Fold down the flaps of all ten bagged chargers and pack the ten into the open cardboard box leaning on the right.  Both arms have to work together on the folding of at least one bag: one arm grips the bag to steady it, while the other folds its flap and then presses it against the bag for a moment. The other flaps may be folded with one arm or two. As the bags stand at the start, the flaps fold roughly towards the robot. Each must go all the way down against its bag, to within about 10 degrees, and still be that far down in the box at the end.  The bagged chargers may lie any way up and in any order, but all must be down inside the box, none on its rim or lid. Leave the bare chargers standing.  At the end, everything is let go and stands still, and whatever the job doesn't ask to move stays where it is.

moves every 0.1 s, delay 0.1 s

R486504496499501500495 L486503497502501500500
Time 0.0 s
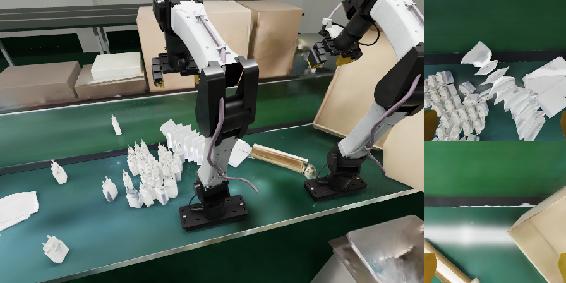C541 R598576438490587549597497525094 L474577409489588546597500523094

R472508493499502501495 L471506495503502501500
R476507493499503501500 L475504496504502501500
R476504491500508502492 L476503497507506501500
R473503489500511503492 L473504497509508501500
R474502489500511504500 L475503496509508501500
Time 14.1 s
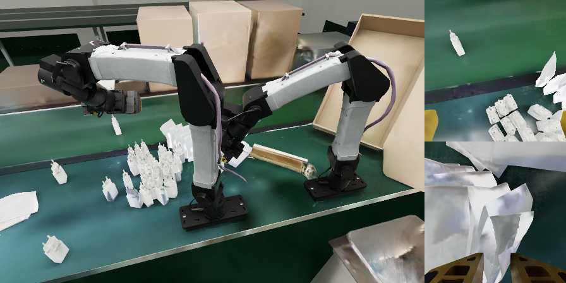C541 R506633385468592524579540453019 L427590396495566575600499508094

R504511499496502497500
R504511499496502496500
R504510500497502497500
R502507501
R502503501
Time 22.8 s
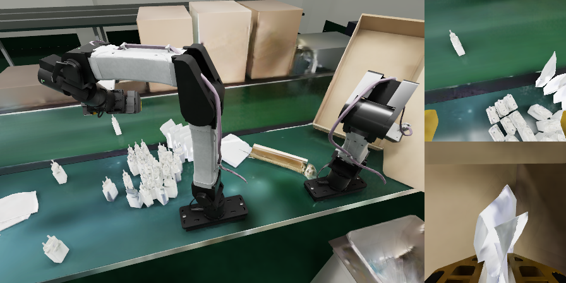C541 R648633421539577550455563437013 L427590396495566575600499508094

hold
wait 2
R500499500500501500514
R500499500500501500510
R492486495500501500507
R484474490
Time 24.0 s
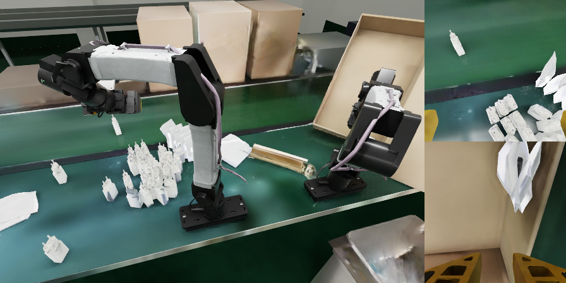C541 R632620419533577554464564432023 L427590396495566575600499508094

R475477506499490491500
R474478507499488490500
R474479507499486489500
R473480508500485488500
R474481509500484488500
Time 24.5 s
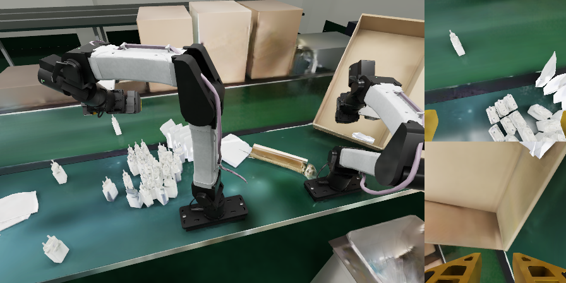C541 R617615421526575560489564424023 L427590396495566575600499508094

R473481509500484488540
R473483509499483488540
R472485509498482487540
R471486510498482487532
R470486510499481487521
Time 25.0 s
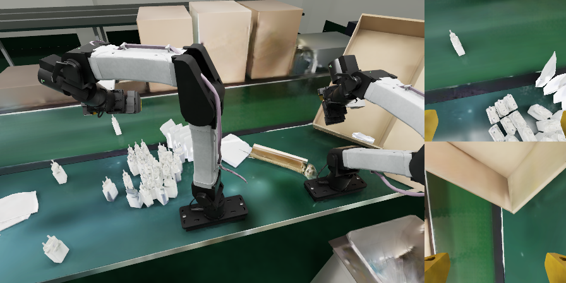C541 R602611425516574566519563425080 L427590396495566575600499508094

R470487510499481487506
R469487509499480487500
R467487509500480487500
R466487509500479487500
R466487509501479488500
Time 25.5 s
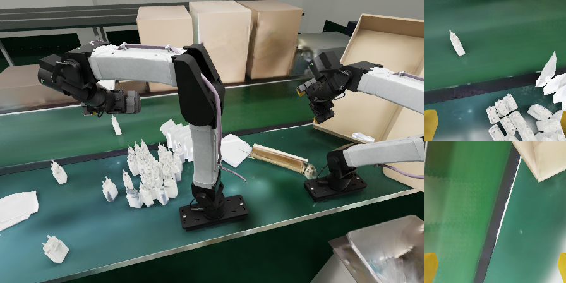C541 R588610427505575566549555433093 L427590396495566575600499508094

R465487508501479488500
R463488506501478488500
R462488505501478488500
R462489504501478489500
R462490503501477489500
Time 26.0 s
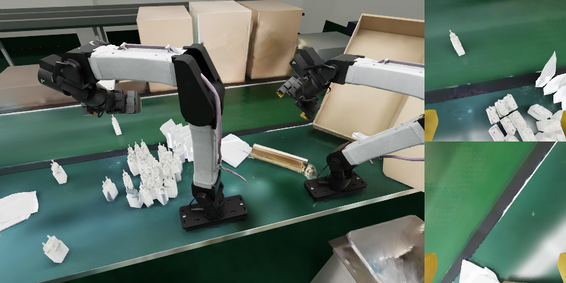C541 R574609428496577563572546448093 L427590396495566575600499508094

R461491501501477489500
R459493498500476490500
R458494496499476490500
R458496493499475490500
R458496491499475490500
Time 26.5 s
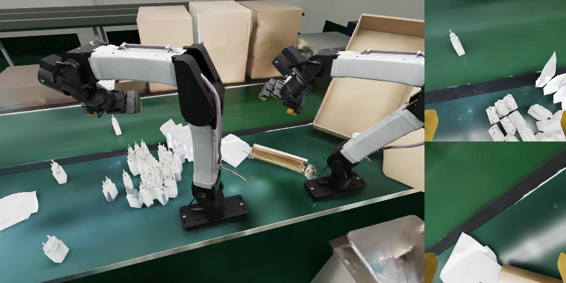C541 R558608427487580558591533475093 L427590396495566575600499508094

R460499487498475490500
R460499486498475490500
R461501483498475490500
R461501482498475491500
R463503480498475490500
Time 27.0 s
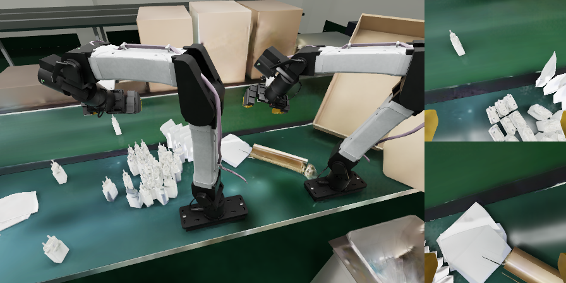C541 R543609422479584550598521505093 L427590396495566575600499508094

R463503479498475490500
R464504477498475490500
R464504476498475491500
R465505475498475491500
R466505474498475491500
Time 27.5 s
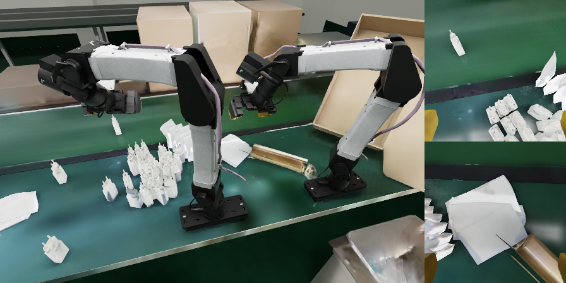C541 R531612414476588540594511532093 L427590396495566575600499508094

R467506474498475491500
R468506474498476491500
R470506476498479492500
R472505477498481493500
R474505479499485495500
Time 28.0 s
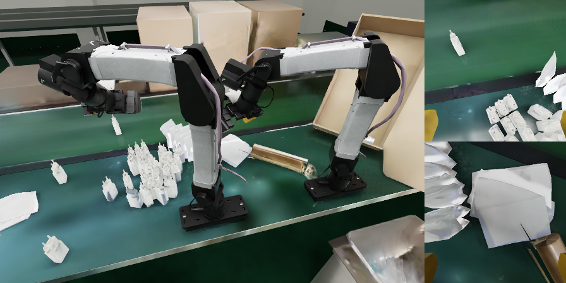C541 R519615404477593529579501561093 L427590396495566575600499508094

R476504480499487496500
R478504481499490496500
R479504483499491496500
R480504484499493497500
R481504485499494498500
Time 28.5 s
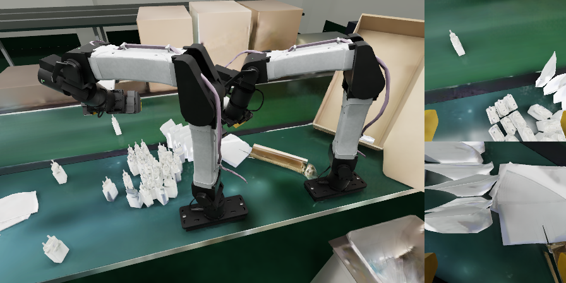C541 R511617398477594524570499572093 L427590396495566575600499508094

R486502488500496498500
R486502489500497498500
R486502490
R485503491
R490503493
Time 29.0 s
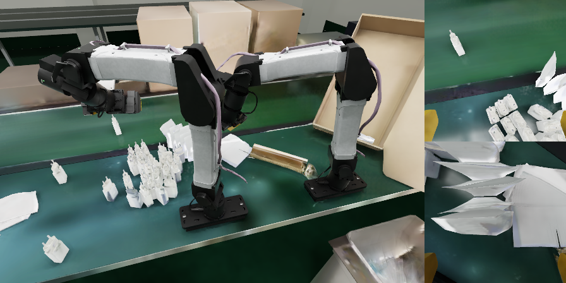C541 R507618394477595522566498575093 L427590396495566575600499508094

R490502493
R489502493
R487502492500500499500
R488503493
R490502494
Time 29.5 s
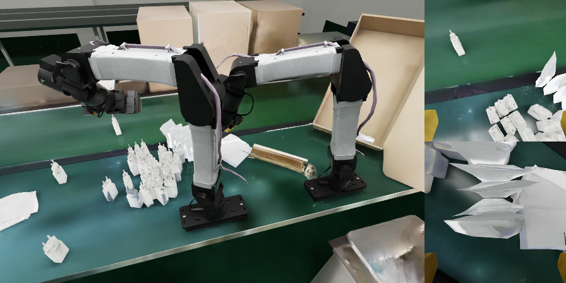C541 R504618393477595522565498576093 L427590396495566575600499508094

R493502495
R495501496
R495502497
R495502497
R495501497
R496502497
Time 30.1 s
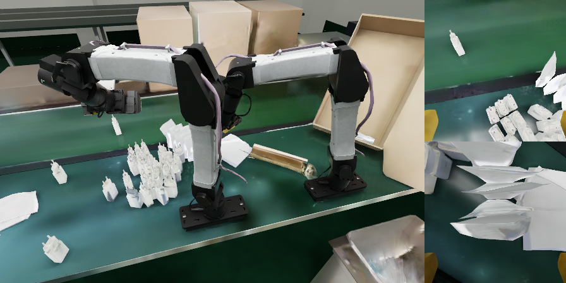C541 R503618392478595521565498576093 L427590396495566575600499508094

R498501499
hold
hold
hold
hold
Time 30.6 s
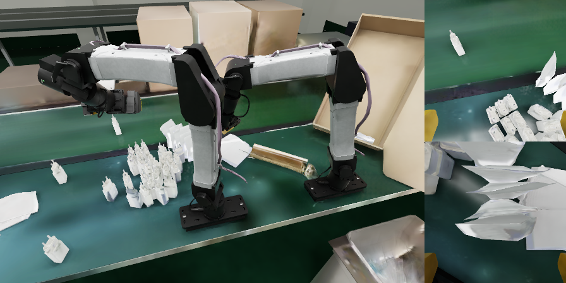C541 R502619391478595521565498576093 L427590396495566575600499508094

hold
hold
R501511500
R502522499500501500500
R504534499
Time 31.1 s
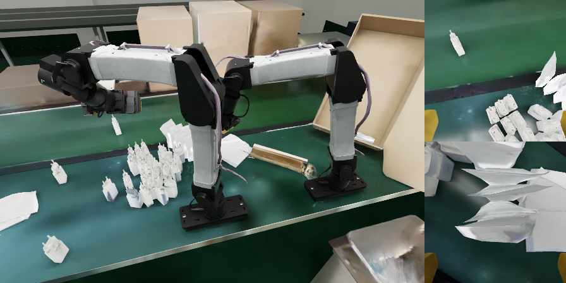C541 R501619391477595522566499575093 L427590396495566575600499508094

R510541498500501496500
R509531498500501496500
R509529498500500496500
R507528499
R508528499
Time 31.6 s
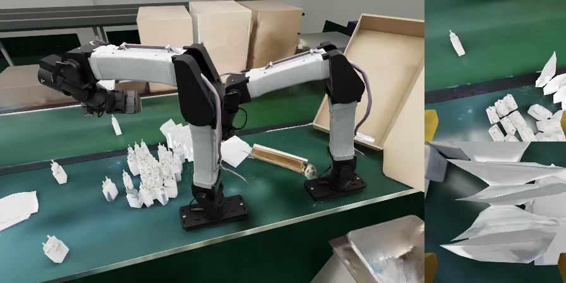C541 R500629391476594523566498575093 L427590396495566575600499508094

R509527499499500496500
R509523499499500497500
R508521499
R509518499
R509518499499500497500
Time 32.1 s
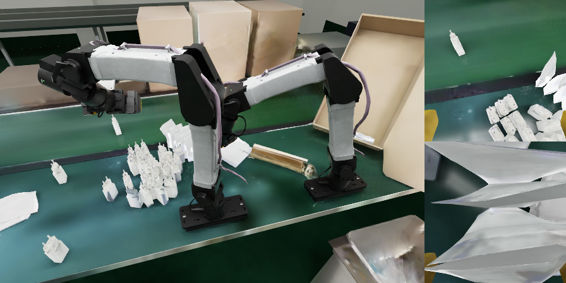C541 R501635391476594523566498575093 L427590396495566575600499508094

R509519499499500497500
R508518499499500497500
R509516499499500497500
R509514499499500497500
R509512499
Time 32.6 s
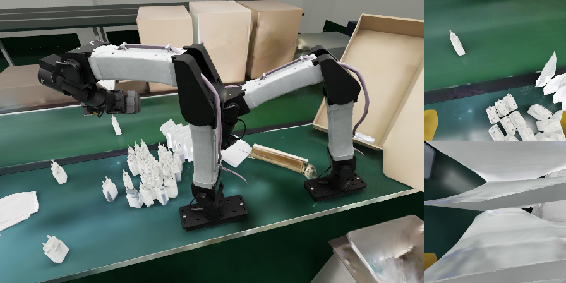C541 R501638391477594523566498575093 L427590396495566575600499508094

R508512499
R508511499
R508511499
R508510499
R508511499
R507508499
R504505500
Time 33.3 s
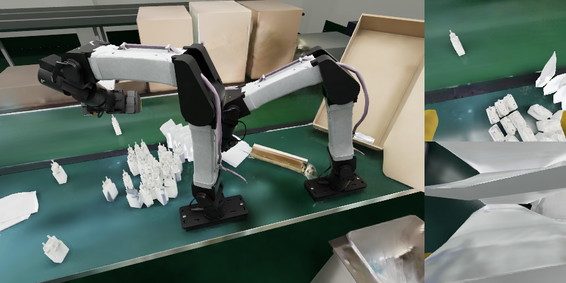C541 R502640391478595523566497575093 L427590396495566575600499508094

R502502500
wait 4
R498499502
R496499503
R495499502
R495499501
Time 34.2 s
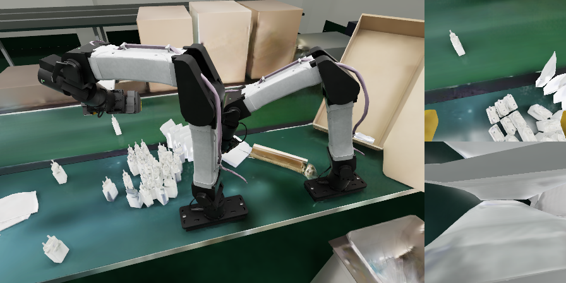C541 R503641391480595523566496575093 L427590396495566575600499508094

R495497501500500501460
R494495501500500502460
R494495501500500502460
R495495501500499501460
R495495501500499501460
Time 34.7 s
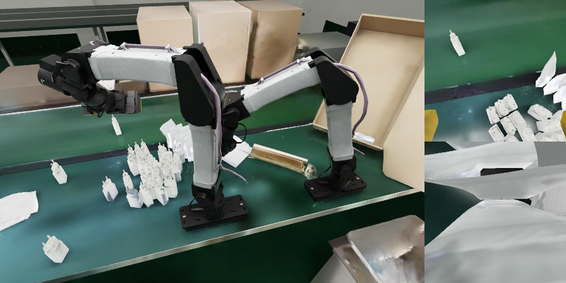C541 R503642391480595522566496575057 L427590396495566575600499508094

R495495501500500502460
R496496501500500501460
R500495499
R503494497
R508496493500497500490
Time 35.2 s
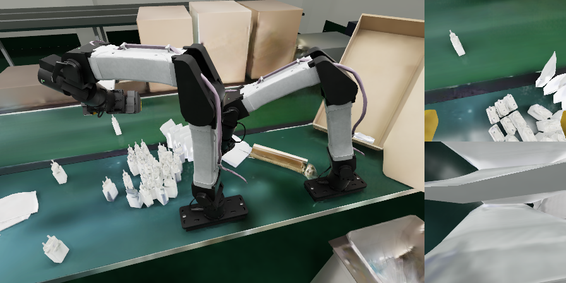C541 R502641391479595522566497575057 L427590396495566575600499508094

R511496490500495501490
R515496489500493501490
R517495487500491501490
R514495487500492501490
R511496488500493501490
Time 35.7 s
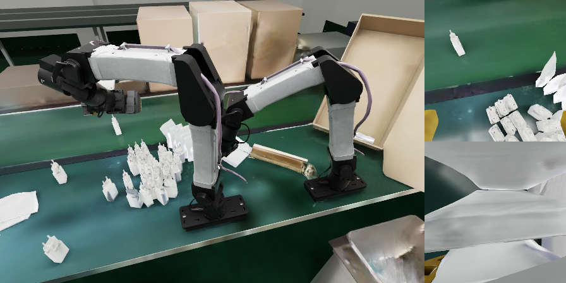C541 R505642390479596521563497578057 L427590396495566575600499508094

R508496490500495501490
R508496492500496501490
R507496493500497501490
R507495493
R507496493500498501538
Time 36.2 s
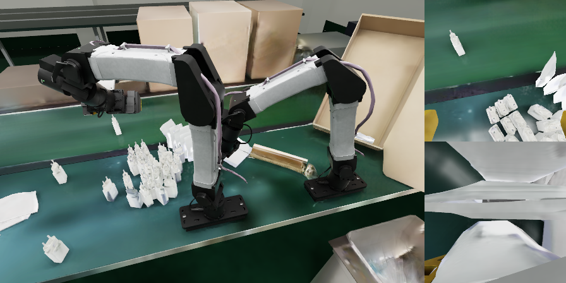C541 R506642389478596520560497580057 L427590396495566575600499508094

R507496493500498501538
R505496494500498501530
R502497497
hold
hold
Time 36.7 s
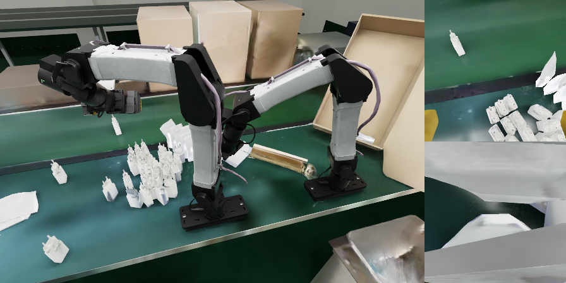C541 R507640387477595520558497581093 L427590396495566575600499508094

hold
R500488500
R500475500
R497459500
R489445501501500505500
R486451501499508507495
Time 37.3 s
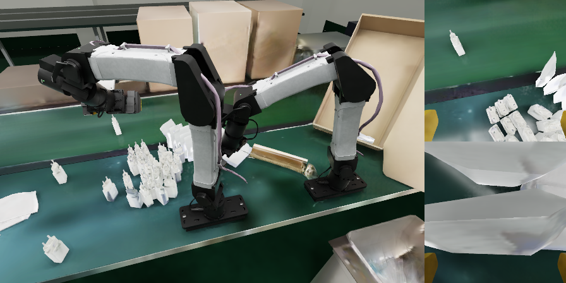C541 R510635387482596519558495581093 L427590396495566575600499508094

R488464501498517506495
R491477501496524503490
R493482501495527502493
R491486503495529502491
R492492503495530501493
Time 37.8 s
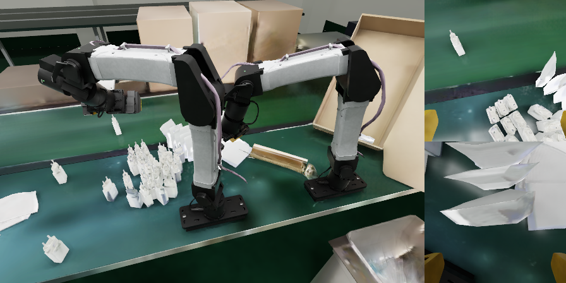C541 R509621386481596519572500569081 L427590396495566575600499508094

R492496502494531500490
R493497502494531500493
R492496502494531501491
R492497502494531500493
R492498501494531500490
